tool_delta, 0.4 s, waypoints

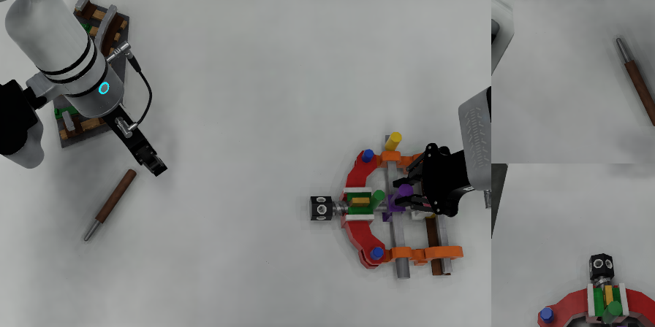R 205 688 222, -52 85 0, -1 -1 100, 18. L -123 674 265, 24 96 -12, -54 24 81, 31. Camera 790, 0 93 35, 100 0 0

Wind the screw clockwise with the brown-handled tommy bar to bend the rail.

R500500500500500500482 L510519497486506477501
